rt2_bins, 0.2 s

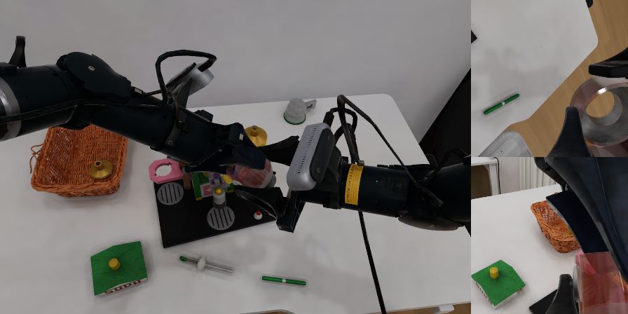R 279 -59 295, 46 83 -31, 89 -45 11, 58. L 286 -44 310, -2 -75 -66, -41 -59 69, 56. Camera 8 -5 695, 60 -7 -80, -11 -99 0

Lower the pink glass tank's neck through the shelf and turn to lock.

0 127 127 128 128 128 128 68 127 128 128 128 128 128 215
